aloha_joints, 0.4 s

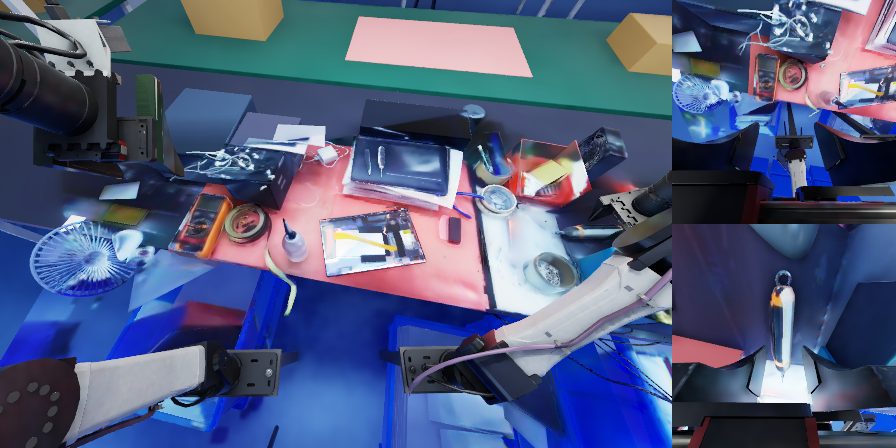R joints -54 140 126 -59 13 34, 291 -659 43, -1 -37 -93, -100 -1 1, 54. L joints 12 86 110 -88 6 10, 273 277 299, 46 0 -89, 0 -100 1, 87. Camera 44 5 542, 48 0 -88, -2 -100 -1
[0.212, 1.496, 1.924, -1.531, 0.098, 0.179, 1.00, -0.938, 2.436, 2.199, -1.028, 0.225, 0.588, 0.62]

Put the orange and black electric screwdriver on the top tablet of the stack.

[0.212, 1.496, 1.924, -1.531, 0.098, 0.179, 1.00, -0.940, 2.435, 2.112, -0.921, 0.224, 0.591, 0.64]
